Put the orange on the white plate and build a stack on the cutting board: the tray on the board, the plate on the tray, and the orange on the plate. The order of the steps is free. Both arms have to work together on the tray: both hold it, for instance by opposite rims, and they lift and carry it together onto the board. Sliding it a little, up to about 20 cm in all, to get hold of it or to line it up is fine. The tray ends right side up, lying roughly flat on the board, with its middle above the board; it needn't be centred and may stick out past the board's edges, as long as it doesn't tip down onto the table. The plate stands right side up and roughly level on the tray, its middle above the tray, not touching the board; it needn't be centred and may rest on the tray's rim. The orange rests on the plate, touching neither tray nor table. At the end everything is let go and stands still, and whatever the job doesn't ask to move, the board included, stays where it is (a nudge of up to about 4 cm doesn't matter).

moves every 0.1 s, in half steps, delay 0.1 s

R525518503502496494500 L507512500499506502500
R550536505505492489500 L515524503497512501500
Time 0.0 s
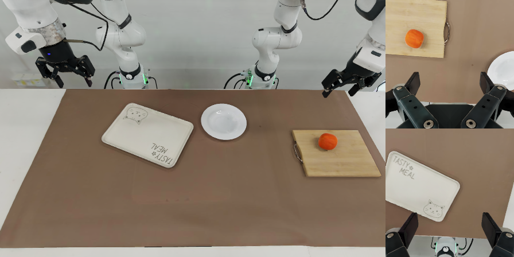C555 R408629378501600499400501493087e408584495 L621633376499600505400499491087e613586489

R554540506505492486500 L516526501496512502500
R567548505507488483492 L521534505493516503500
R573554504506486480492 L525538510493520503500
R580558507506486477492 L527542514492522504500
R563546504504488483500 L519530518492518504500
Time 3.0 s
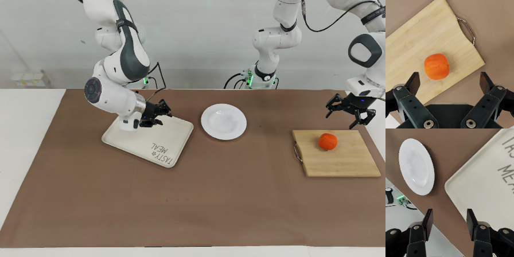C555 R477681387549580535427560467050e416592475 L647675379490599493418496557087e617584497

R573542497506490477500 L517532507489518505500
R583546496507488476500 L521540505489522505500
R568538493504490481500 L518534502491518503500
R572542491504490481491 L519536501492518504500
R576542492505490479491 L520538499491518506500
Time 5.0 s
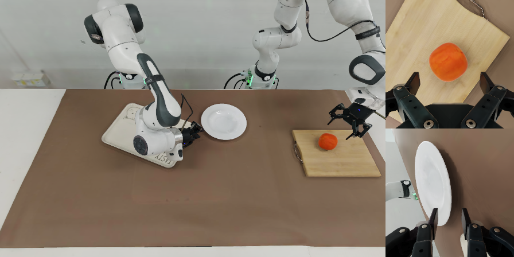C555 R513708391561557555456582464036e427614450 L659696383481597489443498582087e621587490

R523498499504496488500 L503508495494502501500
R518494498502498489500 L503506495
R517492497504498491500 L503502495
R514490497503498492500 L502502497
R514490497503498492500 L502500497
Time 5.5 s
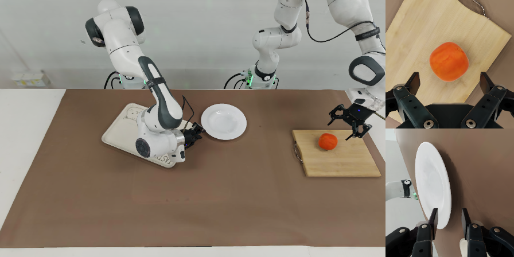C555 R514710391561556556458583464036e427616448 L659696383481597489444499583087e621587489

R513490499503500492500
R511494498502500494500
R506498499
hold
hold
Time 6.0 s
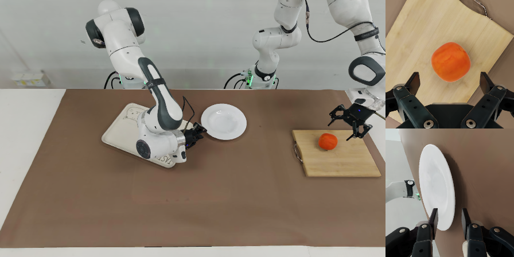C555 R516709390562553557460585464036e427617448 L660697382480597487444500583087e621587489

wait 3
R506514509 L494512498
R513530516 L491526496
R520544524 L487542494
R527554528 L484552491
R521546522 L487544491
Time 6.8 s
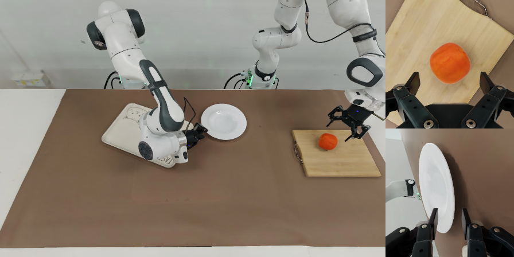C555 R518711392563552558461585465036e428618447 L659699383480597486444500583087e621587489

R521532522 L488544489
R518518520 L489540488
R516510519 L487538486
R516508519 L486536488
R514506519 L488532489
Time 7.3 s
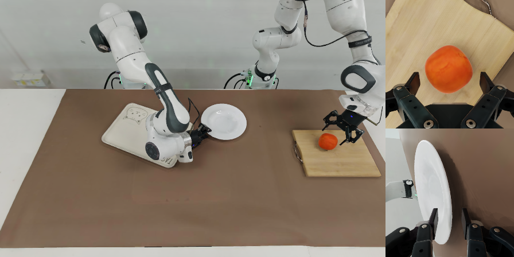C555 R522716396563551559462586466036e430620446 L657706382480597486444500583087e621588485

R511506520 L488530489
R509506518 L491526489
R509504518 L491526489
R509502518496504502500 L491524489
R506502516495504504500 L491522489
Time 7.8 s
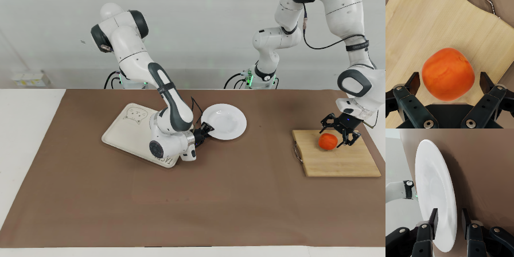C555 R525716398563551559462586466036e431620447 L657710382480597486444500583087e621589483

R500502514495504504500 L491516489
R495502511495502504500 L492512490
R493500510495502504500 L492508490
R493500507495502504500 L492508490
R493500507495502504500 L492508490
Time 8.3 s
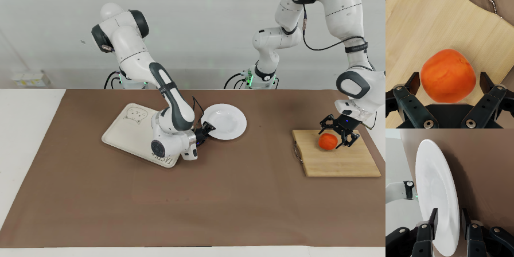C555 R527717399563551559463586466036e432619447 L656712381480597486444500583087e621589482

R493500510495502504500 L494508491
R494498508 L497506493
R495498507 L501502496
L502498497
L502496497
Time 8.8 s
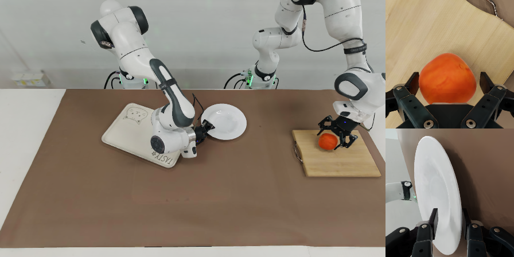C555 R526716400563553557461585464036e431617449 L655713381480597487445500583087e621590481

R499504497 L502496497
R501504496
R501504496
R501504496
R502504497
R502502497
R504502498
R504502498
R504504498503500499482 L501498503502500501461
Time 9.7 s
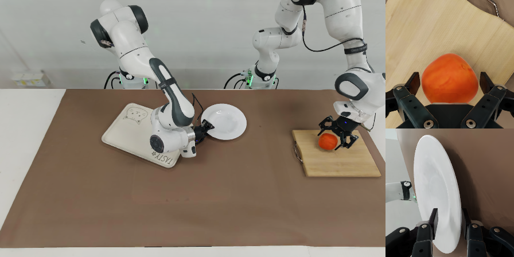C555 R526716400563553557461584464036e431616449 L655713380480597486445501583087e621590481

R502506497503500499482 L501498503502500501461
R502504497501500498464 L501498503502500501460
R502502497501500498479 L499500502502500501460
R505498496500500500483 L499502502500500500460
R504498498500500500487 L499502502500500500460
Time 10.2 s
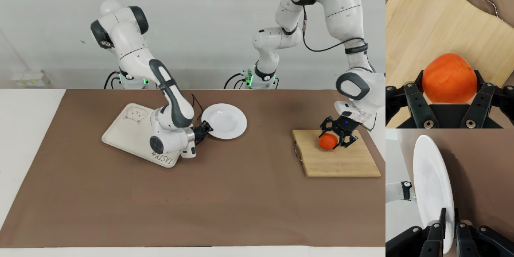C555 R526717400563553557461585465013e431617449 L656712380480597487445500583070e621590481

R504500498500500500487 L499502502500500500460
R504502498500500500487
hold
R501502498
R501504498
R501504498
R501504498
hold
R498478499 L492472502
R497454498 L483444503
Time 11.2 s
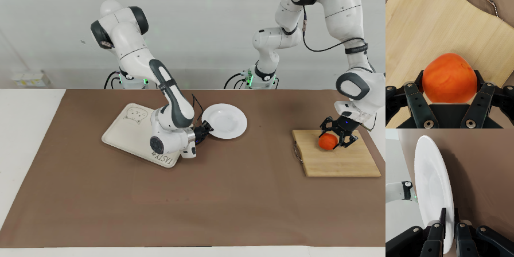C555 R526716400563552557461585465012e431617449 L656712380480597487444500583070e621589482

R493422500 L465404505
R487396501 L448364508
R476380503501502503489 L422350514
R464372502499502504491 L403352521498498496490
R446386509502504504493 L397388526
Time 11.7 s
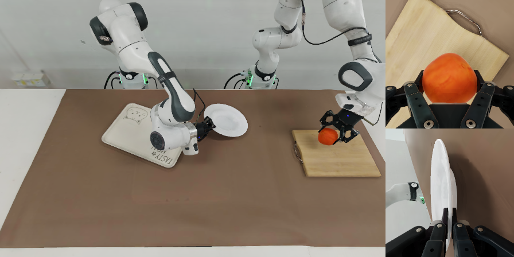C555 R528707399564552557462585464007e431614451 L649701379478597488444498583070e619587487

R433400517504506505493 L401424531498496496490
R421418523504508505493 L406454535498494496490
R431440530505506503493 L437472535501496496490
R418456531505508503493 L440478531499496494490
R408466531505512503493 L436482526497496493490
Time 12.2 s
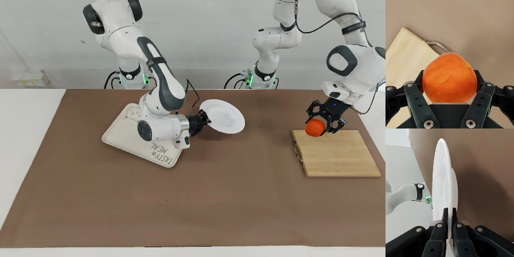C555 R520693395566554553460584464006e426606457 L628687381478597487442497581070e616584500

R394470531506516502493 L421482526496494495490
R411468531504514501493 L439482521495496494490
R409466530502516497493 L438480523495496494490
R408468531502516497493 L435480523493494493490
R399470530499518497493 L423480524493494493490
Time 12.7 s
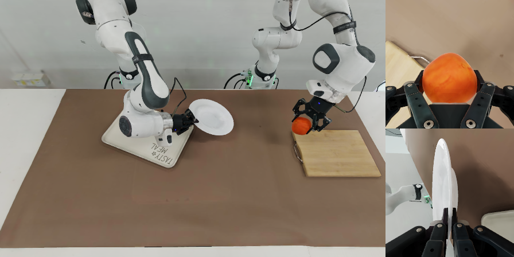C555 R506693395568555548455584469006e420601461 L614687383478597488440496580070e614583503

R419472529499516497493 L441480522493496493490
R417472528499516497493 L438480523493496493490
R413472528499518497493 L436480522495494494490
R404474526498520496493 L426482522495494494490
R421474526498518496493 L443482519493496493490
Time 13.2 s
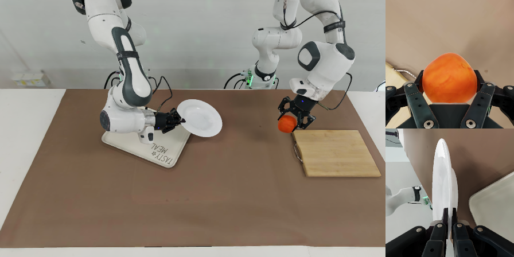C555 R492693395572555542451583474006e416596467 L599687385478597488437496578070e612583506

R420474528498518496493 L441482518493496493490
R419474527498518496493 L439482518493496493490
R410474525498520496493 L426480519493494493490
R427472525498516496493 L444480517492496494490
R423472527498518496493 L441480518492496494490
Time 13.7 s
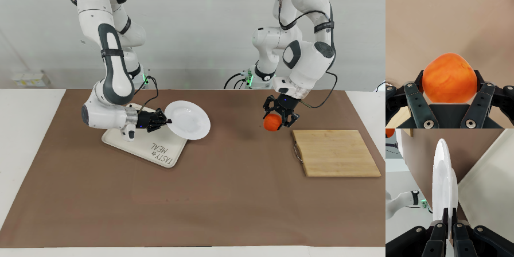C555 R477694394575556534448583479006e412593472 L584687387479597488435496576070e610583507

R420472528498518496493 L440480517492496494490
R411474526498520496493 L429480519492494494490
R430472527496516495493 L445480516492496494490
R427472528496518495493 L442482514492496494490
R425472528496518495493 L440482512492494494490
